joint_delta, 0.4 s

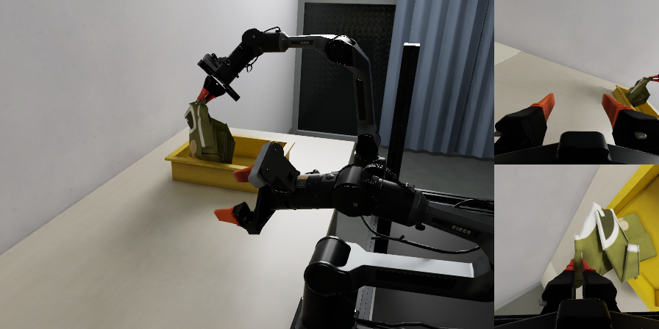R joints -10 107 -95 38 55 33, 474 -201 264, 53 48 -70, -49 -49 -71, 12. L joints -1 11 -14 -13 25 -11, 185 282 235, 96 -10 -27, 1 -93 37, 88. Camera -83 925 596, 32 -86 -40, -94 -35 1

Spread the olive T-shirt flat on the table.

R404412546767610428488 L500525472479515478499
